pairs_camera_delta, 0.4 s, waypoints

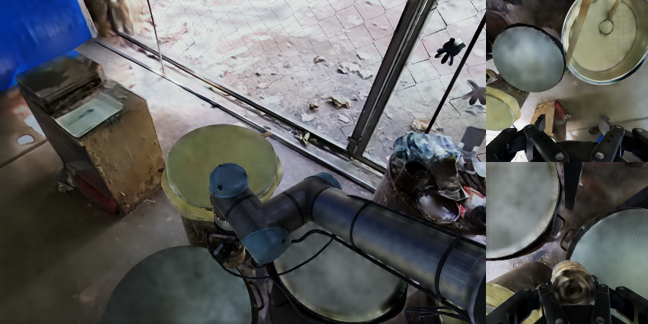R -26 236 818, 0 66 75, -60 60 -53, 59. L -323 272 385, -29 27 92, -82 42 -38, 87. Camera 895, 0 -66 -75

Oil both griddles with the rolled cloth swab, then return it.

R: position x=+196 y=-40 z=+57 rotation rx=+0.0 ry=+8.5 rz=+9.8 grip=-41 | L: grip=+1
